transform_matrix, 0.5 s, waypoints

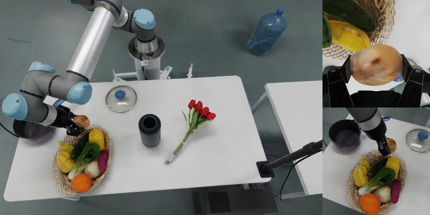R 668 4 137, -32 20 -93, -54 -84 1, 72. Camera 855 470 960, -44 -18 -88, -40 91 1
matrix: 0.779 -0.537 -0.322 0.668 -0.500 -0.843 0.198 0.004 -0.378 0.007 -0.926 0.137; gripper: 0.072

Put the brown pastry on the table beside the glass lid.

matrix: 0.839 -0.423 -0.342 0.469 -0.393 -0.906 0.155 0.170 -0.375 0.005 -0.927 0.126; gripper: 0.032
